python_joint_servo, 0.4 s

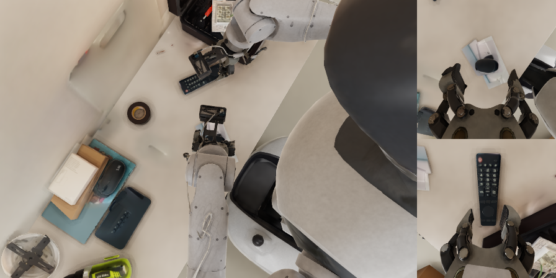R joints -72 -52 63 -104 -52 -28 69, 381 -171 35, 22 37 -90, 85 -52 0, 61. L joints 69 -58 -34 -118 61 -5 -69, 261 21 53, 18 -39 -90, -91 -41 0, 95. Camera 202 155 954, 9 -14 -99, -85 -52 0
right.servo_j([-1.263, -0.907, 1.096, -1.810, -0.906, -0.482, 1.202])
right.gripper.move(0.061)
left.servo_j([1.198, -1.012, -0.594, -2.059, 1.073, -0.088, -1.208])
left.gripper.move(0.095)

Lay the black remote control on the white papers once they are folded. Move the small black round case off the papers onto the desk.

right.servo_j([-1.262, -0.903, 1.089, -1.803, -0.910, -0.481, 1.191])
left.servo_j([1.195, -1.027, -0.583, -2.039, 1.078, -0.089, -1.210])
left.gripper.move(0.094)
